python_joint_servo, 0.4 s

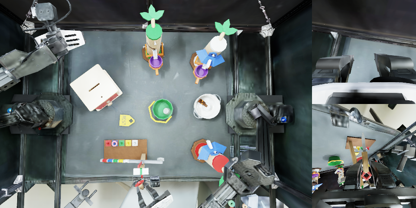R joints 44 42 -42 -41 86 -66, -283 30 164, 43 49 -76, -46 84 29, 17. L joints 41 -19 32 40 59 -76, 296 306 204, 63 12 -77, 18 -98 -1, 34. Camera 2 -3 852, 6 -3 -100, 0 -100 3
right.servo_j([0.763, 0.741, -0.729, -0.715, 1.505, -1.155])
right.gripper.move(0.017)
left.servo_j([0.721, -0.331, 0.565, 0.701, 1.036, -1.318])
left.gripper.move(0.034)

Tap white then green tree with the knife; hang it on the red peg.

right.servo_j([0.764, 0.730, -0.680, -0.700, 1.503, -1.085])
right.gripper.move(0.002)
